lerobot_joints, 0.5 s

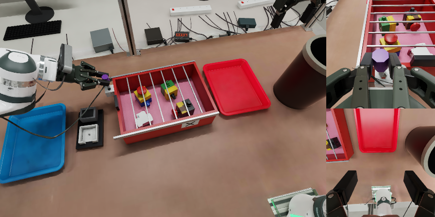R joints 0 1 4 -92 -3 89 6, 544 -498 431, -7 -4 -100, -2 -100 4, 83. L joints -2 37 -18 -94 -62 132 116, 662 133 187, 4 -83 -56, -100 -3 -2, 27. Camera 143 -7 790, 47 -10 -88, -22 -98 -1
{"right_j1.pos": 0.5, "right_j2.pos": 0.9, "right_j3.pos": 3.5, "right_j4.pos": -92.1, "right_j5.pos": -2.6, "right_j6.pos": 88.7, "right_j7.pos": 6.0, "right_grip.pos": 100, "left_j1.pos": -2.1, "left_j2.pos": 37.4, "left_j3.pos": -18.4, "left_j4.pos": -94.1, "left_j5.pos": -62.0, "left_j6.pos": 131.8, "left_j7.pos": 115.5, "left_grip.pos": 32}

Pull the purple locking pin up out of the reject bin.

{"right_j1.pos": 0.5, "right_j2.pos": 0.9, "right_j3.pos": 3.5, "right_j4.pos": -92.1, "right_j5.pos": -2.6, "right_j6.pos": 88.7, "right_j7.pos": 6.0, "right_grip.pos": 100, "left_j1.pos": -8.0, "left_j2.pos": 21.1, "left_j3.pos": -15.7, "left_j4.pos": -109.9, "left_j5.pos": -56.2, "left_j6.pos": 144.1, "left_j7.pos": 97.7, "left_grip.pos": 0}
